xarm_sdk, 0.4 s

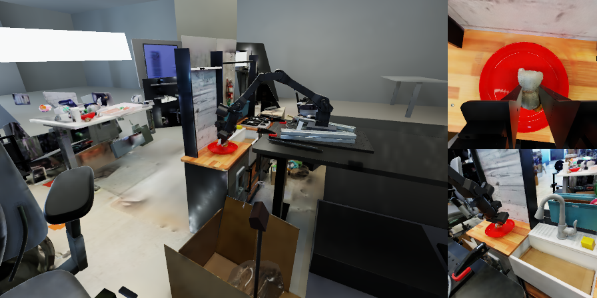R 515 147 155, 37 4 -93, 10 -99 -1, 21. Camera 1 1207 593, 40 -83 -38, -90 -43 0
arm.set_servo_cartesian([515.0, 146.6, 155.1, -179.6, -21.9, 5.7])
arm.set_gripper_position(209)

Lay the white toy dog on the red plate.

arm.set_servo_cartesian([516.3, 145.5, 138.2, -180.1, -21.7, 5.6])
arm.set_gripper_position(590)
